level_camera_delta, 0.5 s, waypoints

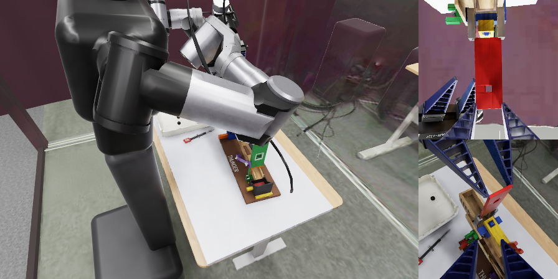R 83 490 756, 33 73 60, 94 -19 -29, 29. L 107 469 820, 23 38 -89, 97 -1 25, 32. Camera 821, 0 72 69, 100 0 0

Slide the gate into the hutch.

R500500500500500500501 L500511500500500500468
